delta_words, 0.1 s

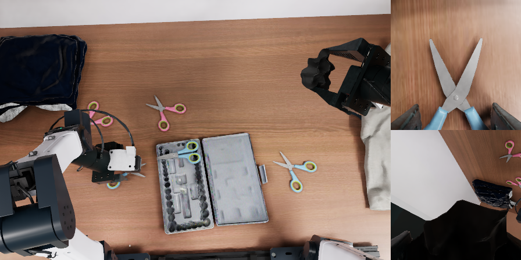R 231 508 306, -54 60 59, -38 46 -80, 68. L -201 882 219, 42 91 0, 1 0 -100, 54. Camera 896, 0 93 36, 100 0 0

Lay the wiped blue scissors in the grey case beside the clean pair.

R right 0 tipaway 0 close 40 L right 0 close 9
